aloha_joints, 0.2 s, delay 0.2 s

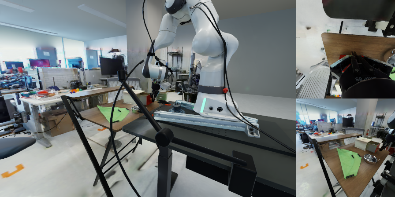R joints -26 31 11 -143 36 190 -61, 458 -176 46, 24 -7 -97, -8 99 -9, 6. Camera -93 702 335, 55 -80 -25, -82 -57 0
[-0.455, 0.542, 0.190, -2.497, 0.637, 3.321, -1.056, 0.06]

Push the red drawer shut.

[-0.199, 0.598, -0.013, -2.325, 0.668, 3.181, -0.997, 0.04]
